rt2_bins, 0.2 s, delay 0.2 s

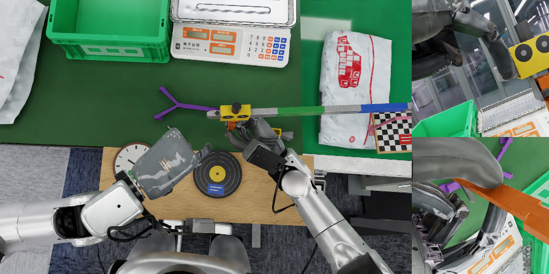R 381 -57 182, -8 98 -16, 100 8 2, 3, tips 60 147 90, 64 134 128, 26 100 80, 22 99 84, 8 124 87. L 297 9 280, 54 -28 -79, -52 62 -58, 65, tips 47 -115 133, 25 -156 151, -11 -109 87, -17 -112 85, -26 -133 88. Camera 209 -22 908, 20 2 -98, 9 -100 0

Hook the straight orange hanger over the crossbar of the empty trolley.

0 128 128 124 128 128 128 255 128 128 128 128 128 128 128 128 128 128 128 128 128 128 128 128 128 128 128 128 128 87 128 128 128 128 128 128 128 128 128 128 128 128 128 128 128
